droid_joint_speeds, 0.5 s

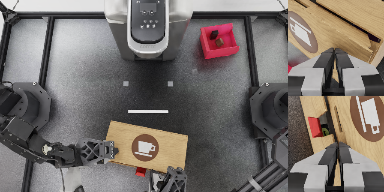R joints 42 33 -11 -46 80 72, -206 -11 120, 59 40 -71, 81 -38 45, 0. L joints -35 -8 43 49 31 14, -145 104 136, 4 -65 -76, -6 76 -65, 0. Camera -165 1 815, 27 2 -96, 1 -100 -2

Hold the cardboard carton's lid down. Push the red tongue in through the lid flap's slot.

[0.01, 0.31, -0.46, 0.02, 0.11, -0.10, 1.00, -0.01, 0.00, 0.00, 0.01, 0.00, -0.01, 1.00]
